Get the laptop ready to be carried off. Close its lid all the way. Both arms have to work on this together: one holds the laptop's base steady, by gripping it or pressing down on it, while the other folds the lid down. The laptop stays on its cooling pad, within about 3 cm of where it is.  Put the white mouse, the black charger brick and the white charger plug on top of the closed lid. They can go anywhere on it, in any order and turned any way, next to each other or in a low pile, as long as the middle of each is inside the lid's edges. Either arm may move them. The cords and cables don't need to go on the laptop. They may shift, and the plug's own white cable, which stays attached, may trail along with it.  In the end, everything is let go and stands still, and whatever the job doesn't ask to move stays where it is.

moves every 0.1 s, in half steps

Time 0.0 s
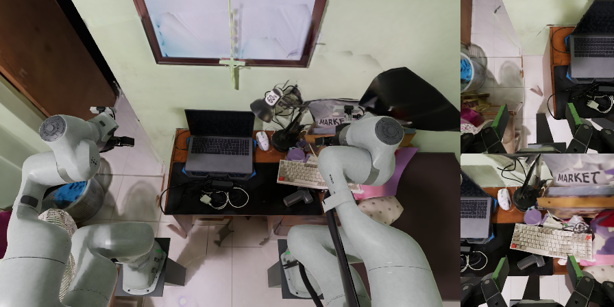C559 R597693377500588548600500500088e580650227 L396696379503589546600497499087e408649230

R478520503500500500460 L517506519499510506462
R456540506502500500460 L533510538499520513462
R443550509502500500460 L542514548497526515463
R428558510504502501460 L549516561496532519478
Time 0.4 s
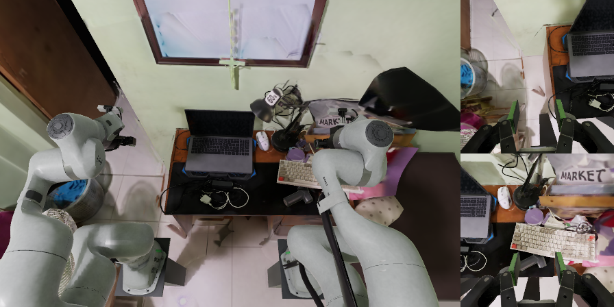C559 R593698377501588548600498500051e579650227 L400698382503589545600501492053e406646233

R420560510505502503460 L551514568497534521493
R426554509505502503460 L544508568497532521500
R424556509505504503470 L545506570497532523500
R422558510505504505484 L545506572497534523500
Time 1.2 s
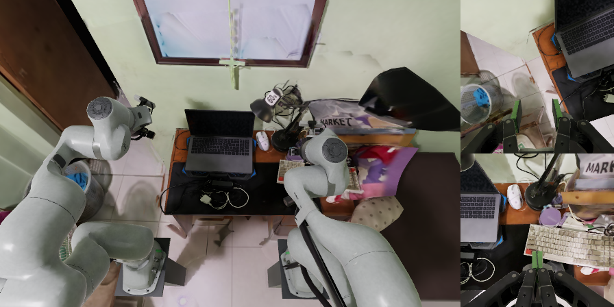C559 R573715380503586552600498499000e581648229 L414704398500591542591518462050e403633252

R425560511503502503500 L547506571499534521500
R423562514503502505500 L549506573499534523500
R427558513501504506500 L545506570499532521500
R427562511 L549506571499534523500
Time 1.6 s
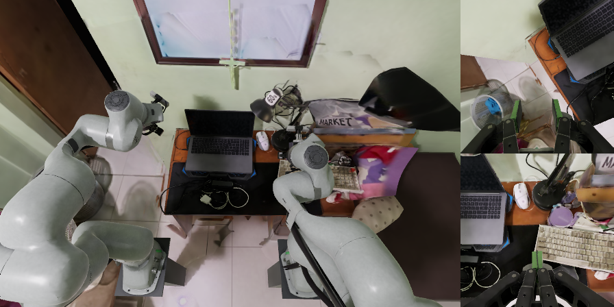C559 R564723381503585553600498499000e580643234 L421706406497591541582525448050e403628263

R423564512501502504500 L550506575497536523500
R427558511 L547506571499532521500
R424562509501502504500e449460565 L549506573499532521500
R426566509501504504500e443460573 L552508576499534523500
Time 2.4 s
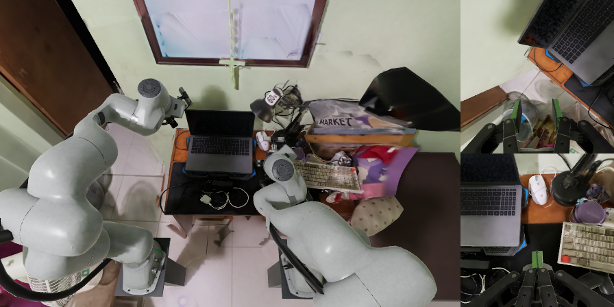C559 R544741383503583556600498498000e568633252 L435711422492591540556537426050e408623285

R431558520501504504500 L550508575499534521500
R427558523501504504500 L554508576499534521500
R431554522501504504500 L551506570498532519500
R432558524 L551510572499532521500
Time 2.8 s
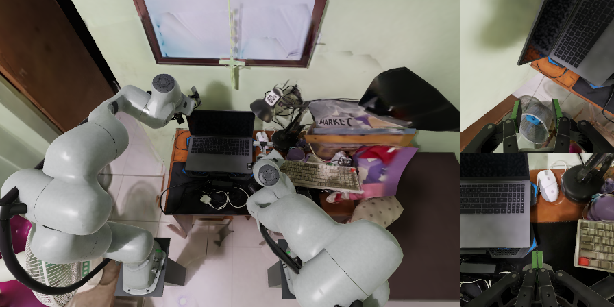C559 R535750384503582556600498497000e557631263 L442713430491591540540540418050e410624296

R430562524501502504500 L550512575499534523500
R436558523 L544512568499532521500
R442566526501502504500 L542518568499534521500
R450566526503504503500 L538522567499532521500
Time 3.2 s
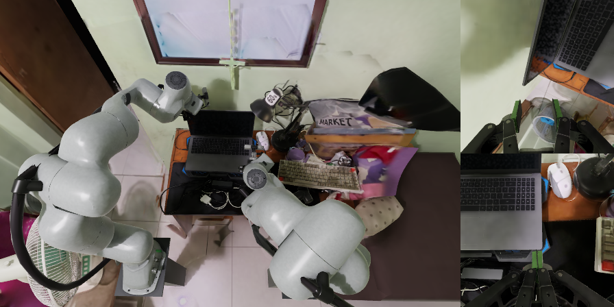C559 R526760386503582557600498497000e545633273 L449717438488591541523542412050e413625306

R457566526 L535524562499530521500
R470546521 L528516549499522515500
R481538523 L522514544499520513500
R488532521 L517510539501520512500
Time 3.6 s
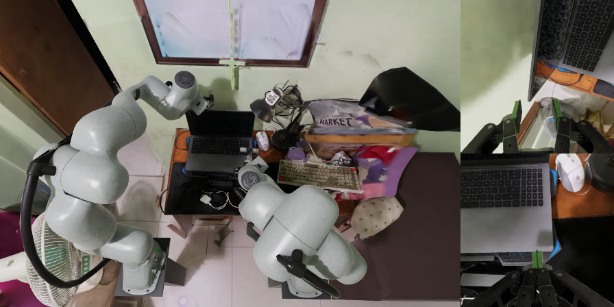C559 R522768388502583556600500496000e537636281 L452721444487590541511542410050e414627314

R490532521 L514508536501518512500
R495530522506502499500 L514508534501516512500
R499526523507502496500 L515506529502514510500
R499522523507502496500 L513506528502514508500
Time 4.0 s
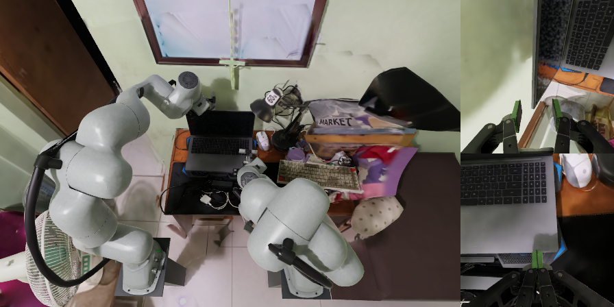C559 R520772388501583556600502496000e534638286 L453724447486590541504542409050e415629318

R499522523509502496500 L512504526502512508500
R499522523509502496500 L512502526502512508500
R499522523507502496500 L513502528502512508500
R501518520507502496500 L512500524501510506500
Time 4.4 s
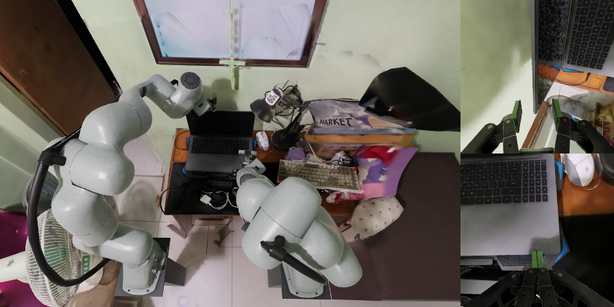C559 R520775389501583556600502496000e531640287 L454725448485590541499541409050e416630320

R501512520507502496500 L509496521503508505500
R500508518507500496500 L508494519503506505500
R500506516505500497500 L507492515503506503500
R502506516505500497500 L507490515503506503500
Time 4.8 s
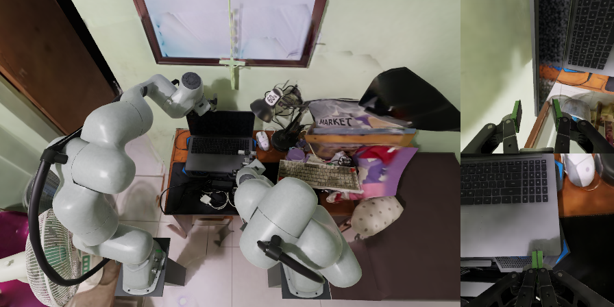C559 R520776389502582557600501496000e530641288 L455726449485590541498541409050e416630321

R502506516505502497500 L505490513503504503500
R501504514 L505492513
R500504510 L504496509
R499502506 L503500503
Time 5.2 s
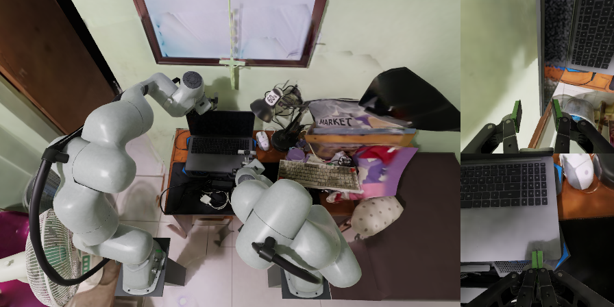C559 R520776391503581559600500495000e527643287 L455725451485589543496542410050e416630321

hold
hold
R500496498
R499496496
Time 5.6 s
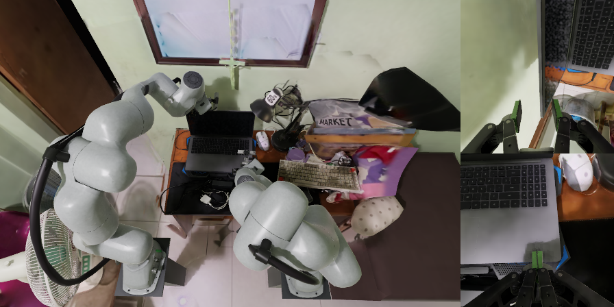C559 R520776392504580559600499495000e526645287 L455725451485589542496542409050e417631322

R499496496
R499496496
R499496496
R499496496
R499498496
R499498496
R499498496
R499498496
R499498496
R501500494
R501500496
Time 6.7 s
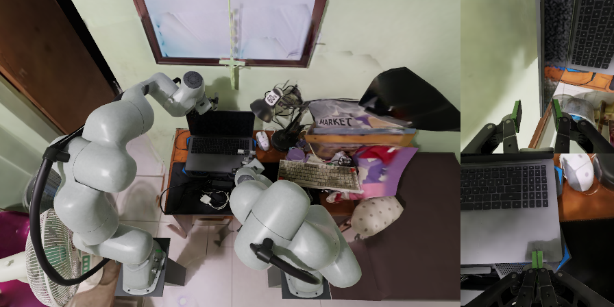C559 R519776392503581559600500495000e527644287 L455725451484589542496542409050e417631322

R503502495
R505502495
R505502497
R505502497
R503502497
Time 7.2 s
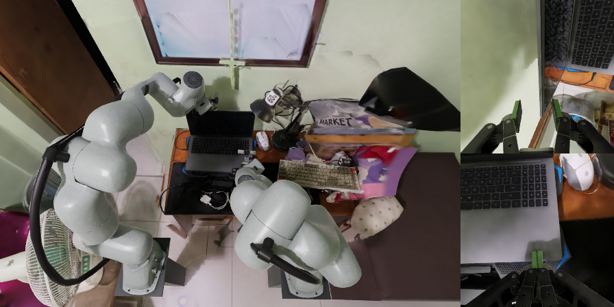C559 R520776392503581559600500495000e527644287 L455725451484589542496542409050e417630322

hold
hold
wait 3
R501508494 L500514498
R504516489 L502528498
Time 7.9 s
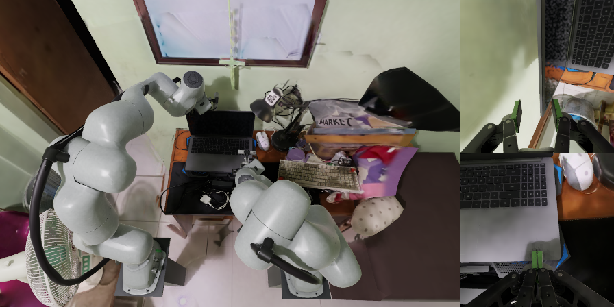C559 R520776391503581559600500495000e527644287 L455725451484589542496542409050e417630322

R504522489 L502538500
R500522492 L504544499
R498520498 L507546503
R499516506 L508536506
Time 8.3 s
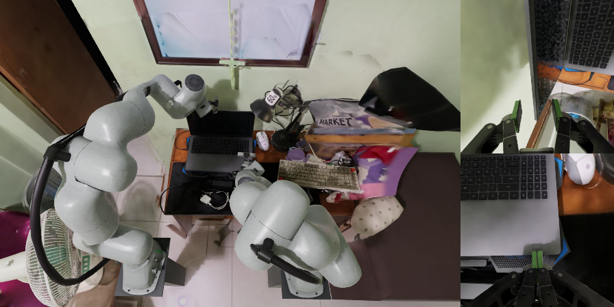C559 R520778389504582557600498496000e527644287 L455729450483589541496541409050e417631322

R502516510 L508534508
R503516512 L508532508
R503516512 L508532508
R500518510 L508534508
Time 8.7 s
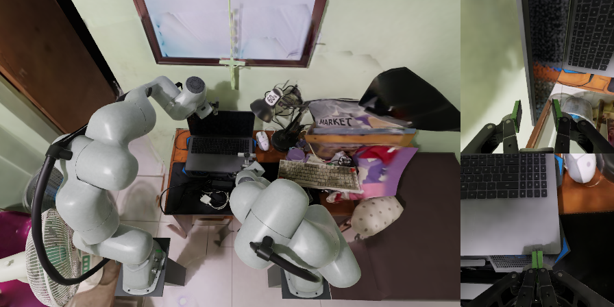C559 R520779389503582557600499496000e526644288 L455731450482589541495541409050e417631324

R500516510 L508532508
R501516512 L508528508
R501514512505502503500 L506522509
R501512514505502503500 L506518509
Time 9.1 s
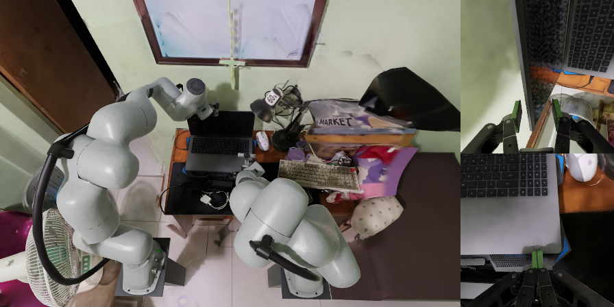C559 R520780388503582557600499496000e526645289 L455733450483589541495541409050e417632324

R501512514504502501500 L506516509
R501512512 L506516509
R501510512 L504514507
R499508513 L501512504
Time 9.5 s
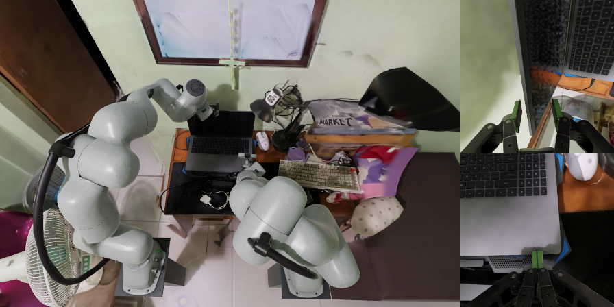C559 R521781389502582557600500496000e525645290 L456734450484589542496542409050e417632325

R498504511 L500506502
R496502509
R495502507
R495502507 L500496500
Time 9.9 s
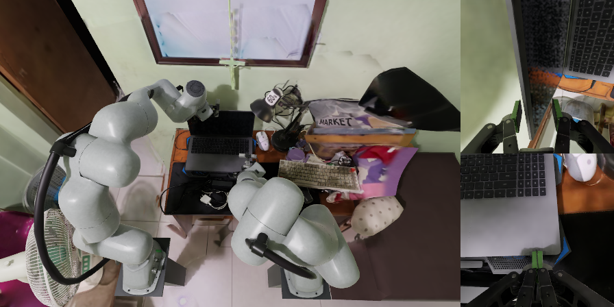C559 R521781389502581558600501495000e524646290 L456735451484589542496542409050e418632326

R495502507 L498496500
R495502507 L498496500
R495502507 L498496500
R495502507 L500496500
R495502507 L500496500
R495502507 L500496500
R495502507 L500496500
R495502507 L500496500
R495502507 L500496500
R495502507 L500496498
R495502507
R495502507
R495502507
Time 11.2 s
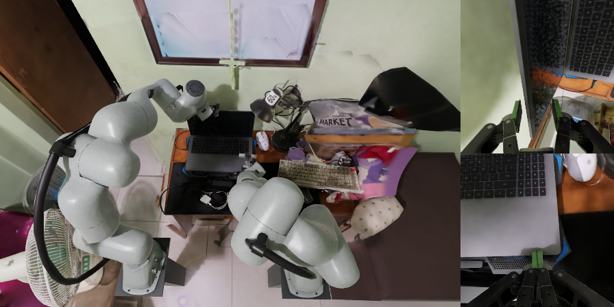C559 R521781389502581558600501495000e524646290 L456735451485589543496542410050e417632325

R495502507
R495502507
R495502507 L497504468502502500500
R495502507 L496506439506502499500
R495502507 L494508421508502498500
R495502507 L492512403510500498500
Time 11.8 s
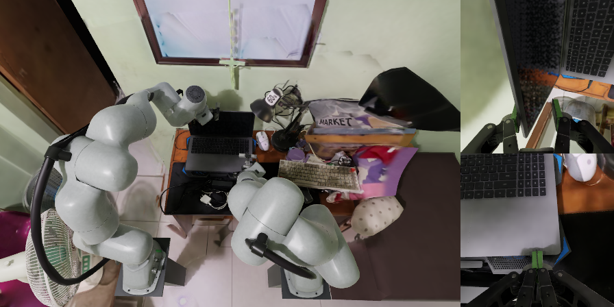C559 R521781389502581558600501495000e524646290 L456736446485588545495545411050e417630321

R495502507 L490516394510500498500
R495502507 L488520396508500498500
R495502507 L488530394508500498500
R495502507 L488538394508500498500
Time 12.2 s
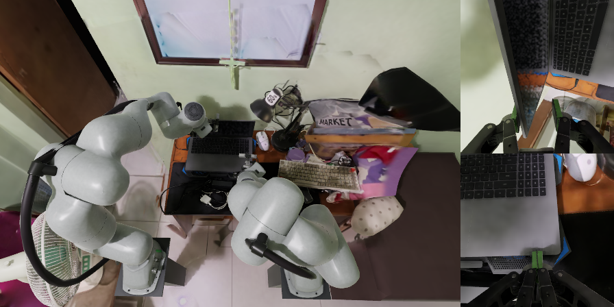C559 R521781389502581558600501495000e524646290 L456738433485585551495550414050e415627312

R495502507 L488540404508500498500
R495502507 L489552408507500496500
R495502507 L491558414509500496500
R495502507 L493556424507500496500
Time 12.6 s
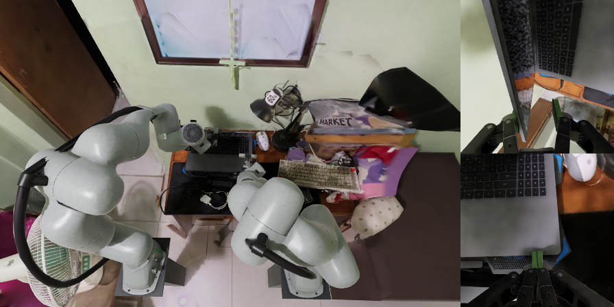C559 R521781389502581558600501495000e524646290 L455745421485582555494555417050e414626307

R495502507 L494562430507498496500
R495502507 L495566433507498496500
R495502507 L499552449507500496500
R495502507 L502558454505500497500
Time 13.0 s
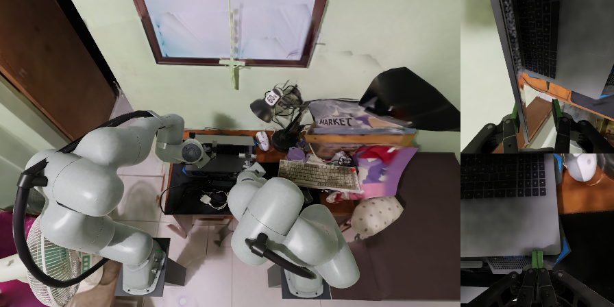C559 R521781389502581558600501495000e524646290 L453754412485579560495560420050e414626307

R495502507 L503566460505500497500
R495502507 L505576466
R495502507 L505584470
R495502507 L505584476
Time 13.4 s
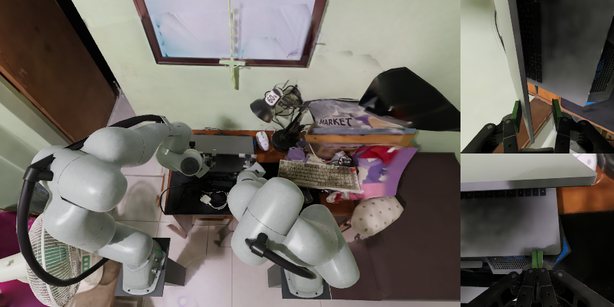C559 R521781389502581558600501495000e524646290 L453763407487577562496562422050e415627311

R495502507 L505578485
R495502507 L506560492
R495502507 L508544490
R495502507 L510532490
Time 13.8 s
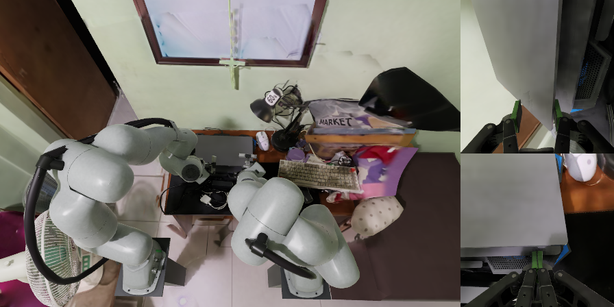C559 R521781389502581558600501495000e524646290 L452771403486578561496561421050e417628316

R495502507 L510524490
R495502507 L508516492
R495502507 L506514488
R495502507 L503512485
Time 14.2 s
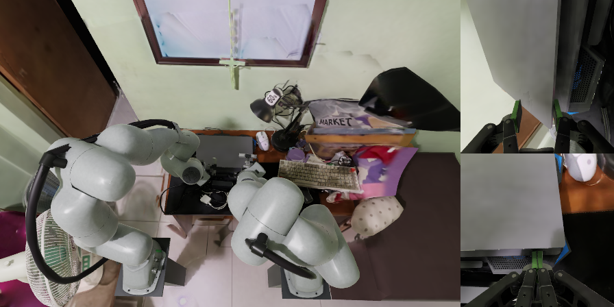C559 R521781389502581558600501495000e524646290 L453773402487578561496561421050e418629317

R495502507 L502512481
R495502507 L501512479
R495502507 L501510479
R495502507 L500508484
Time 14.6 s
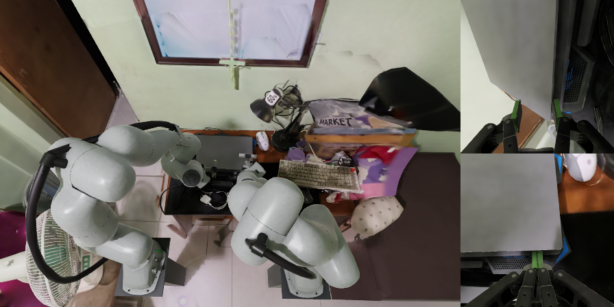C559 R521781389502581558600501495000e524646290 L453774399487578561496561421050e418629317

R495502507 L500504490
R495502507 L501502494
R495502507 L499502496
R495502507 L499502496
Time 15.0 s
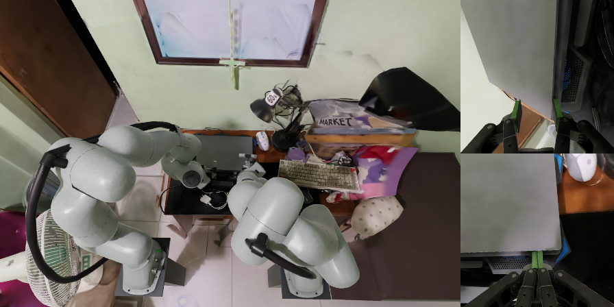C559 R521781389502581558600501495000e524646290 L453775399487578561496561421050e418629317

R495502507 L501502496
R495502507 L501502496
R495502507
R495502507
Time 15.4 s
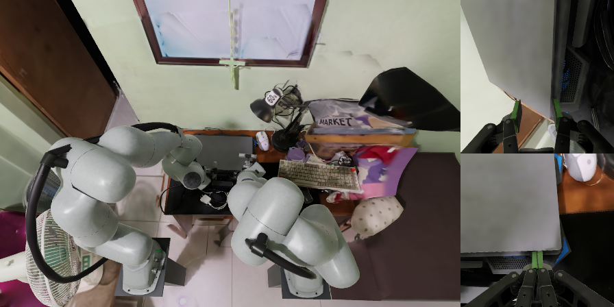C559 R521781389502581558600501495000e524646290 L453775398486578561496561421050e419629317

R495502507
R495502507
R495502507
R498498498 L511478483487502499493
R498494490 L521458465474504496493
R499492486 L524448460472504494493
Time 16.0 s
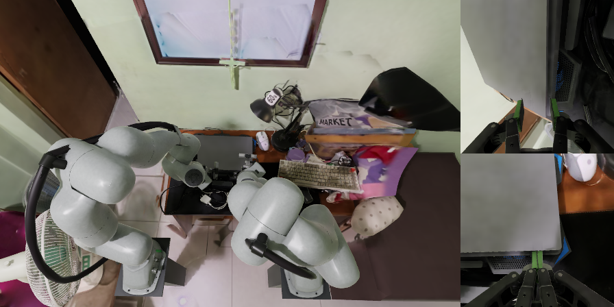C559 R521781389502581558600501496000e524646289 L455774396486582555496555417043e418628315

R509466486502498500540 L544448461470508493500
R522438487502496500540 L558458458467508491500
R530430487502496500540 L563474461469508491500
R543448500498492500540 L572488463469508491500
